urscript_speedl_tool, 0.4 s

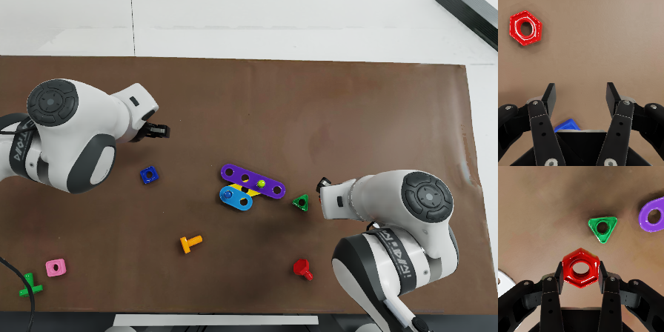R 237 669 12, -3 100 -1, -78 -2 63, 44. L -254 665 198, 3 98 17, 99 -1 -11, 60. Camera 760, 2 99 15, 100 -2 0

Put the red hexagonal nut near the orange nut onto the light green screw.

speedl(in_tool([0.059, 0.111, 0.002, 0.01, 0.01, -0.15]), a=5) # right
rq_move(241) # right
speedl(in_tool([0.034, -0.075, 0.006, 0.06, -0.09, -0.48]), a=5) # left
rq_move(82) # left
